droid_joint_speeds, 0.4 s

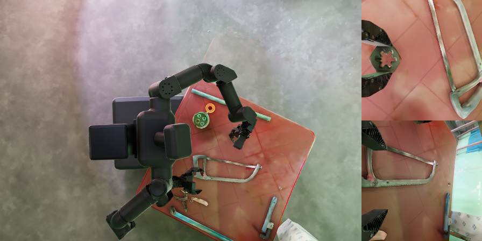R joints 77 -38 -4 -152 -35 6 -36, 223 -270 118, 79 -5 -61, -10 -99 -5, 108. L joints -68 25 -88 -89 7 30 -64, 418 -21 53, -17 -34 -93, -89 45 0, 52. Camera 123 70 1993, -2 1 -100, 100 0 -2

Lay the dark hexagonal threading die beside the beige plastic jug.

[0.00, -0.06, 0.01, 0.00, -0.03, -0.03, -0.04, 0.00, -0.07, 0.33, -0.23, -0.25, -0.20, -0.77, -0.21, 0.90]
